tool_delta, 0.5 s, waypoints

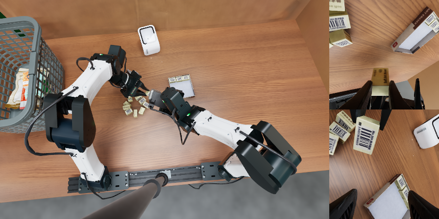R -5 727 306, -33 66 67, 33 -59 74, 57. L -89 711 316, 66 75 -9, 57 -42 71, 19. Camera 824, -1 95 32, 100 1 0

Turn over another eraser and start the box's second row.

R542469502500524527501 L501500500500500500494
